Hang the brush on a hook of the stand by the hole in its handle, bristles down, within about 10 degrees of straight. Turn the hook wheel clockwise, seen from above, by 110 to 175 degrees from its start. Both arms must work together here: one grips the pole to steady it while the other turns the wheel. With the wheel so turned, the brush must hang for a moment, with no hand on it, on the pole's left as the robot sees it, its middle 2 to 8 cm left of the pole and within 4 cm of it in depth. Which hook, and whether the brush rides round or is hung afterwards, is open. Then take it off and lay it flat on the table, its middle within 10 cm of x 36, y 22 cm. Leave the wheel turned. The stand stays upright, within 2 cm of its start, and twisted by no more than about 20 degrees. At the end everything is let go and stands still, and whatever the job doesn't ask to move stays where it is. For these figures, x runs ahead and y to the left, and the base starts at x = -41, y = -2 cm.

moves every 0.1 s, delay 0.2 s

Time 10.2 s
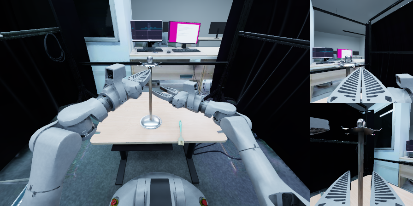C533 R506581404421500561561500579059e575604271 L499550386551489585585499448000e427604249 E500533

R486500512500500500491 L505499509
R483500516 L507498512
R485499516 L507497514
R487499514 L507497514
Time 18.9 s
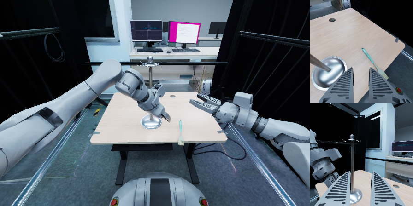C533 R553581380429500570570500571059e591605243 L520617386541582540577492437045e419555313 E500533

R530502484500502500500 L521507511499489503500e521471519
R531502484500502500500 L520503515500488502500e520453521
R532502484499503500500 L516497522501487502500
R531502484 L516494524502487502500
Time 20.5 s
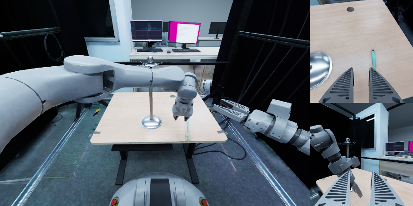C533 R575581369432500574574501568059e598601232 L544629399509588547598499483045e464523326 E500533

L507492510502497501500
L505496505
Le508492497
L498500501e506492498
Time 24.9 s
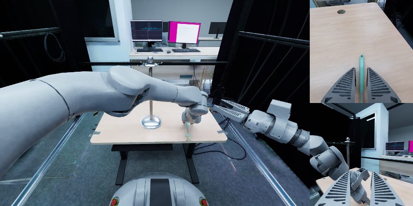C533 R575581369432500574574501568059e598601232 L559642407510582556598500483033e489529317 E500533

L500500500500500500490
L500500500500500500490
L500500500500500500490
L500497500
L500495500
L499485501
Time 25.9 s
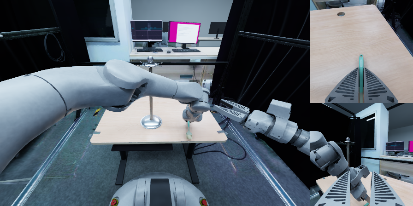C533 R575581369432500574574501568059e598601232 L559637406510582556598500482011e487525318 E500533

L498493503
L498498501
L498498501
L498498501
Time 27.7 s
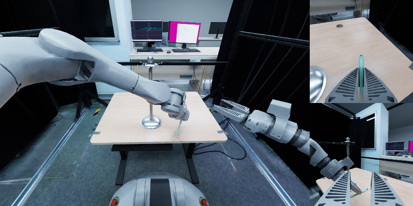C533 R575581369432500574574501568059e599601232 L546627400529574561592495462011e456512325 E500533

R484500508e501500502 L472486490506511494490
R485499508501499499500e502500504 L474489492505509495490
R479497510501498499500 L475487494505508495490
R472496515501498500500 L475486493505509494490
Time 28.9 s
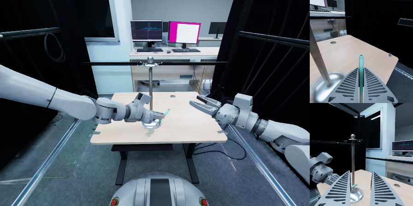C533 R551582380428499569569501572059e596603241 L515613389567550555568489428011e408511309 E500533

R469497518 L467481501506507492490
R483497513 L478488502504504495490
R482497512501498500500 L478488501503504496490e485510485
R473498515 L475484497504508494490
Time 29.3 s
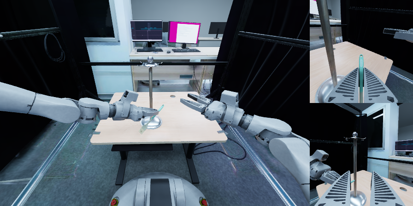C533 R540582385426500568568501574059e594604247 L506607389576540552560488421011e400514301 E500533

R470496519501498500500 L466486498505507493490
R482496513 L478493499503504495490
R483496513500499500500 L480491501503503495490
R474499516500498499500 L476485500505504493490
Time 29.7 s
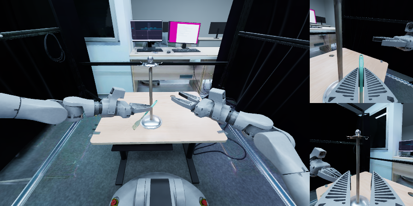C533 R530582390424499565565501576059e591605253 L497600389583530547552488415011e395517296 E500533

R469497519 L469483502506504493490
R483495513 L480493500503502496490
R484496512501499500477 L481492503504500495490
R478499515500498500477 L477484505506500493490
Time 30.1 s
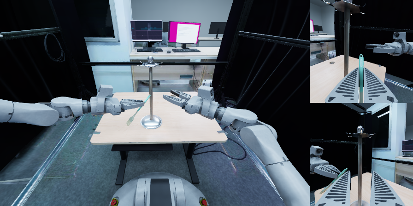C533 R520582395423500563563500577059e587605260 L487593390588520544546490412011e393521295 E500533

R474495518501498500491 L471483506506499493490
R486494513 L483493502503500496490
R488494512 L484492504504498495490
R484496514 L479483508506497493490
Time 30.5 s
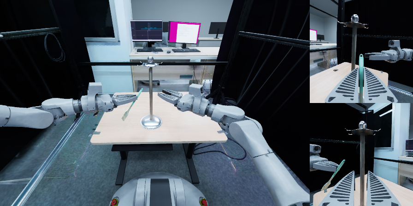C533 R511582400421500561561501579034e584604266 L478586392589508546546493412011e393524295 E500533

R481495515 L476483509507497492490
R481495517 L483482509506498493490
R482495517 L493486506505500495490
R486494514 L497487504504500496490
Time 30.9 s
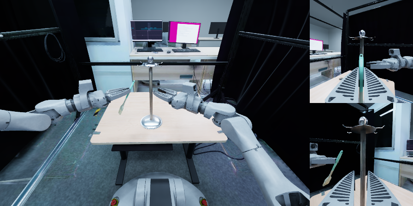C533 R504583404421500561561501579034e580604271 L470577397586495550550496413011e394528295 E500533

R490494511 L503492501503501498490
R493495508 L507492500502502499490
R495496507 L508492500502503499490
R495496506 L506494500502502499490
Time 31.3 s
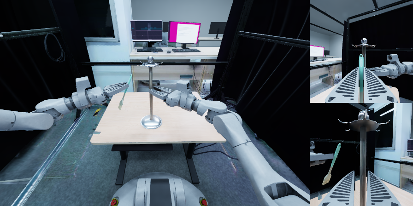C533 R499582409421500561561501579034e577603275 L469571399586487550550498413011e395530297 E500533

R496496505 L506497500501502499490
R497497504 L505497500
R498497504 L504499499
R497497504 L503501498
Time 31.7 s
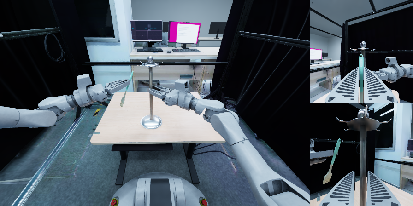C533 R497582410421500561561501579034e575602276 L470567400586485548548499412011e396530299 E500533

R496497505 L502501498
R495497505 L502502499
R496496505 L502502499
R498496503 L501502499
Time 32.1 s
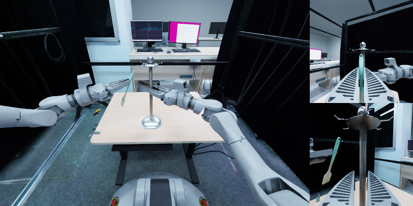C533 R496582411421500561561501579034e575602277 L471567400587484547548499412011e396530299 E500533

R500496502 L501502499
R500497502500500500466 L501502499
R500497502500500500466 L501501499
R500497501500500500483
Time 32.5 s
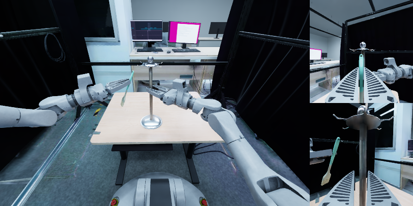C533 R495582412421500561561501579034e574602278 L471567400587484547548499412011e396530299 E500533

R500497501501500500483
R500498501501500500483
R500498500
R500498500
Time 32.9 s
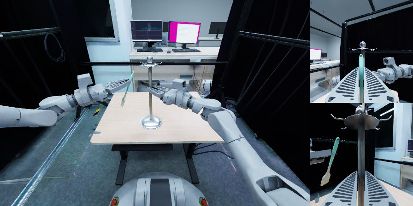C533 R495582412421500561561501579018e574602278 L471567400587485547547499412011e396530299 E500533

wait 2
L500496500
L500492500
L500484502
L499479503501500500490
L500478503
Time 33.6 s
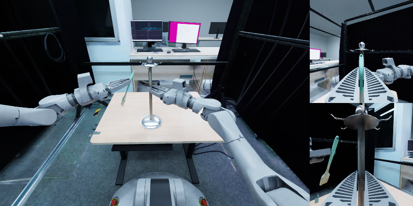C533 R495582412421500561561500579018e574602278 L472565399587485546547499412011e396528298 E500533

L502481503500500499491
L503489504
L503496504
L503499504
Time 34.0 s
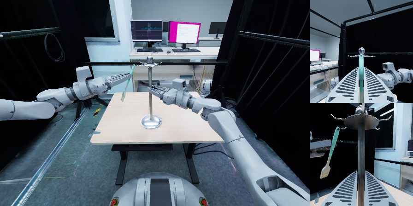C533 R495582412421500561561500579018e574602278 L473558400588485546546499411011e394525297 E500533

L502499503
L500499502
L499499502
L499498502
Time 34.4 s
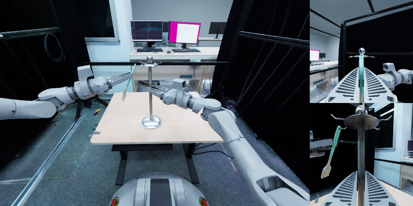C533 R495582412421500561561500579018e574602278 L474558400588485546546499411011e395525297 E500533

L499499502
hold
hold
hold
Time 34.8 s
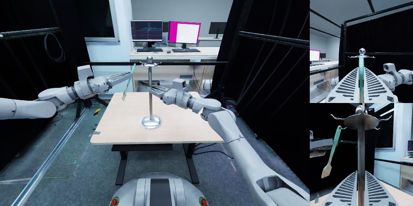C533 R495582412421500561561500579018e574602278 L474558401587484546546499411011e395525297 E500533

hold
L501499501
hold
L503500501
L504500501
L504500501
L504502501
L505503501
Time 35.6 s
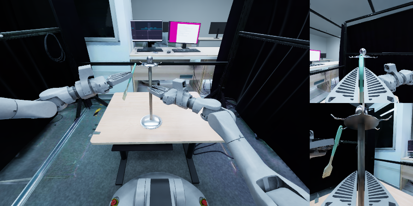C533 R495582412421500561561500579018e574602278 L474558401587484546547499412011e395525298 E500533

L505503501
L506503501
L506503501501501499491
L507504501502501496491
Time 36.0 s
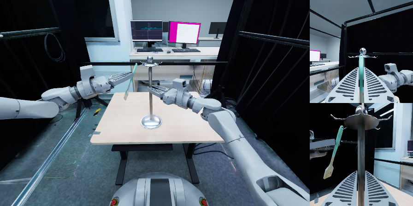C533 R496581412421500562562500579018e574602278 L476558402587484547547499412011e396526299 E500533

L508505500503501494491
L508508499503502494491
L508509498503502495491
L507508497501502497491
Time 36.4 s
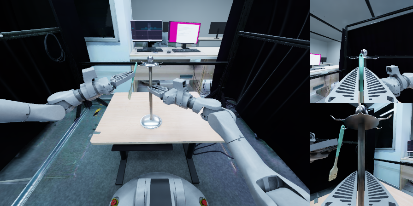C533 R496581412421500562562500579018e574602278 L477558404586476546547500412011e399530303 E500533

L506508496
L504506496
L503504497
L502503498
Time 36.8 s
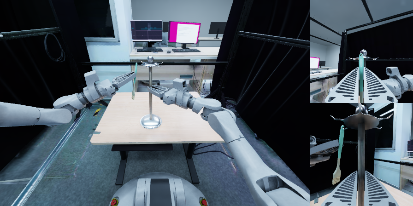C533 R496581412421500561561500579018e574602278 L478559404585471544546500411011e402534306 E500533

L502503498
L501502498
hold
hold
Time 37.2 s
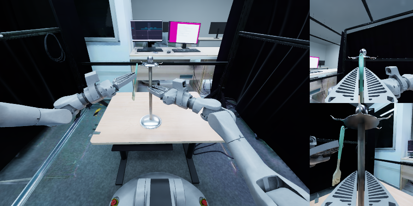C533 R495582412421500561561500579018e574602278 L479560404585472544546499411011e402534306 E500533

hold
L500500500499500501491
L500500500499500502491
L498499501499500503491
L497499501498501504491
L497499501498501505491
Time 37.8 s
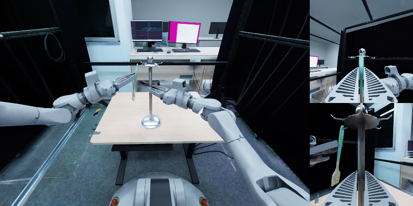C533 R495582412421500561561500579018e574602278 L479560403586474544545499411011e402533305 E500533

L497499500498501505491
L497498500498501504491
L497498501498500504491
L497499501498500504491
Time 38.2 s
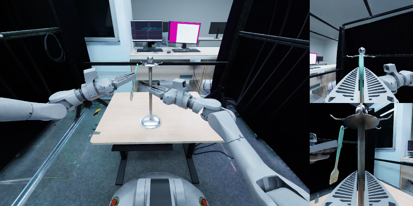C533 R495582412421500561561500579018e574602278 L478560403588479543544500410011e400530304 E500533

L497498501498501505491
L497498501498501505491
L497498501498501504491
L496498501498500504491
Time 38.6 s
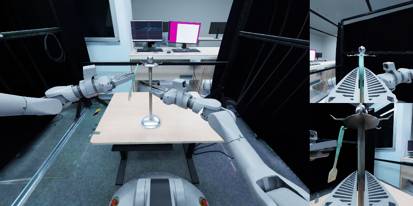C533 R495582412421500561561500579018e574602278 L478559403590486542542500409011e398525302 E500533

L496498500498501505491e494492492
L497497501498500504491
L496499502498500503491
L499499502
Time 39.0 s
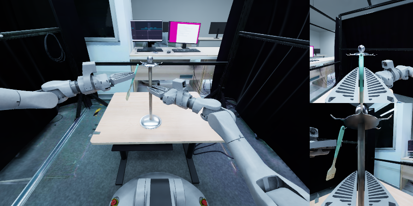C533 R495582412421500561561500579018e574602278 L477559403591492540540500408011e397522300 E500533

L502500502
L504501502502500499491
L504501503502499497491
L505502502502499495490
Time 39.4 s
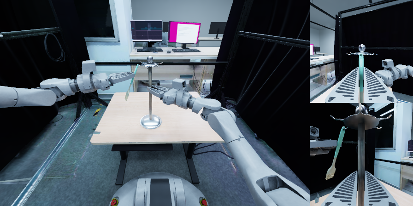C533 R495582412421500561561500579018e574602278 L477559403591495540540499408011e397522300 E500533

L505502502503500494491
L503503501502500496491
L502503501
hold
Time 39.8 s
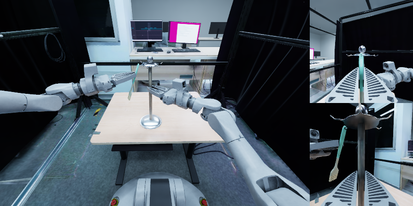C533 R495582412421500561561500579018e574602278 L478560404591487540540500409011e399526303 E500533

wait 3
L501500501501500498491
L502500501501500496491
L504503500503500494491
L504502501504499491491
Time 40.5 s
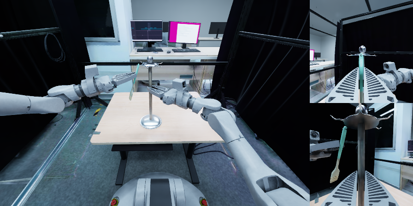C533 R495582412421500561561500579018e574602278 L479560404590485540541499409011e400528304 E500533

L505505501504499490491
L506505501504500490491
L504505500502500494531
L503505499501500498530
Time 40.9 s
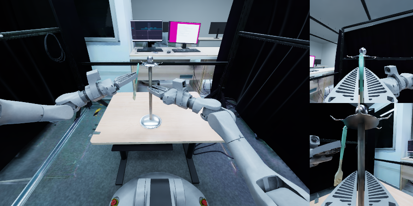C533 R495581412421500561561500579018e574602278 L480560405587472540542499409011e404536307 E500533

L500500499501500500523
hold
hold
hold
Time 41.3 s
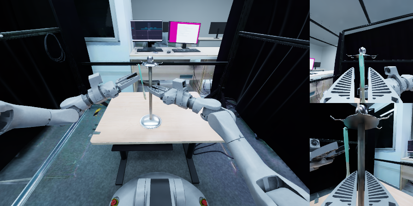C533 R495581412421500561561500579018e574602278 L481561405586468540541499409039e407540309 E500533

hold
L497500499
L494502498
L495502499e495506494
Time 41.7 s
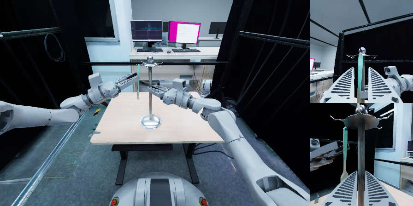C533 R495581412421500561561500579018e574602278 L481561405586468539541499409040e407540309 E500533

L495502499e494506494
L493509499
L494507498
L495504498
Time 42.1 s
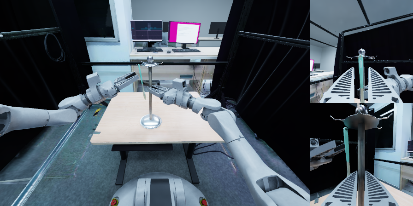C533 R495581412421500561561500579018e574602278 L479561404586468539541500409040e406541308 E500533

L494503499
L495502500
L497502501
L498501501e497504496
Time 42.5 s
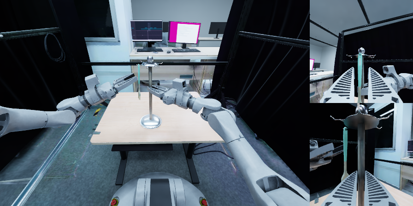C533 R495581412421500561561500579018e574602278 L478562403587468539541500409040e405542307 E500533

Le497504496
L498507501
L499505500
hold
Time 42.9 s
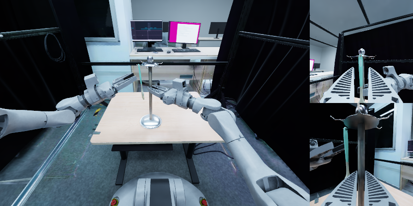C533 R495581412421500561561500579018e574602278 L477562403586468539541500409040e404542306 E500533

hold
hold
hold
hold
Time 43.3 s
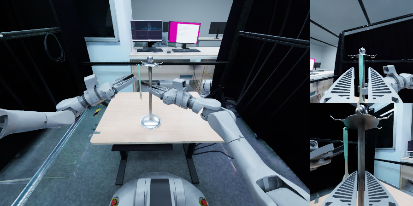C533 R495581412421500561561500579018e574602278 L477562403586468539541500409040e404543306 E500533

hold
hold
L502499501500500499491
L504498502500500499491
L507497504501499498500
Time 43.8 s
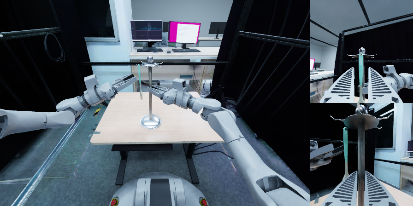C533 R495581412421500561561500579018e574602278 L477562403586468539541500409037e404543306 E500533

L510495506502499496500
L512494506502499496500
L513496505501499496500
L512495506501499496500e506511502
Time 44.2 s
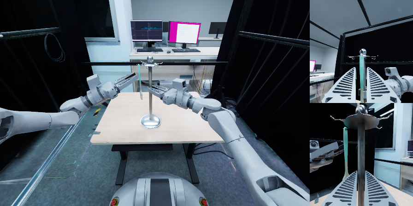C533 R495581412421500561561500579018e574602278 L480561405585465540542499409030e406545307 E500533

L512495505502499496500e507512502
L507504502
L503503500
L500499501500500500471
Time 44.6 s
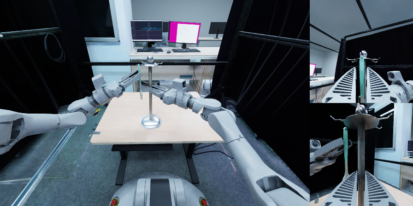C533 R495581412421500561561500579018e574602278 L484559407582460540544499410030e409548308 E500533

L500499501500500500471
L500499501500500500489
L500499500500500500489
L500499500500500500489
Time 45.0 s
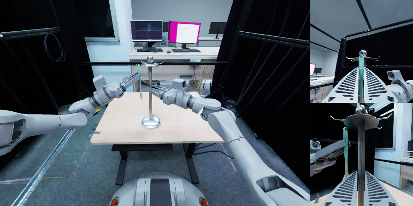C533 R495581412421500561561500579018e574602278 L485559407582460540544499410013e409548308 E500533

L499499500499500501490
L498499500498500503490
L495498499498500506490
L494497498497500508490
L492496498497500508490
L491495498497500507490
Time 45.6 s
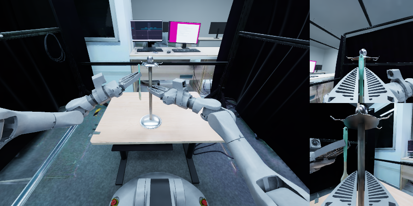C533 R495582412421500561561500579018e574602278 L484559407584466541544498410013e406544307 E500533

L492495498497500507490
L493494498497500507490
L492493499498499506490
L491494499498499506490
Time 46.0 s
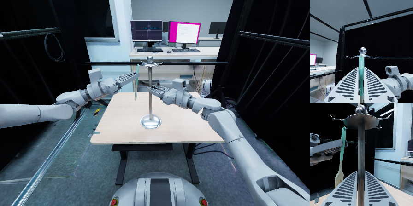C533 R495582412421500561561500579018e574602278 L482559405588477542543498410013e399536302 E500533

L491495498497500506490
L490493498498500506490
L488493497498500506490e489489484
L487493497498499505490e489490484
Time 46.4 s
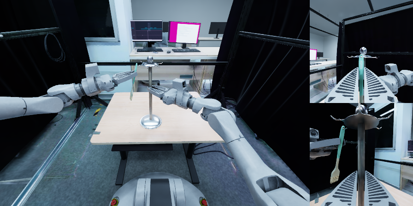C533 R495582412421500561561500579018e574602278 L479558405589487543543499410013e395529297 E500533

L488499497497499504490
L490497497498500503490
L492496497499500503490
L494497496
